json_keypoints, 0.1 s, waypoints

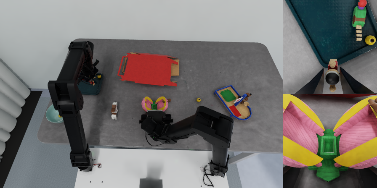R 278 -22 13, 88 4 -48, 5 -100 0, 78. L 421 338 116, 8 15 -99, 87 -48 0, 20. Camera -137 34 872, 53 2 -85, 3 -100 -1
{"right": {"points": [172.9, -26.7, 70.9, 275.5, 27.1, 13.1, 280.2, -70.6, 13.2]}, "left": {"points": [411.1, 319.8, 234.5, 438.5, 328.0, 116.3, 403.3, 347.4, 116.3]}}

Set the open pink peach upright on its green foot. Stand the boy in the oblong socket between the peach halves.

{"right": {"points": [154.2, -29.0, 83.3, 256.4, 25.3, 25.1, 261.7, -72.1, 25.2]}, "left": {"points": [412.1, 319.6, 234.7, 433.1, 331.0, 116.4, 409.4, 344.2, 116.5]}}
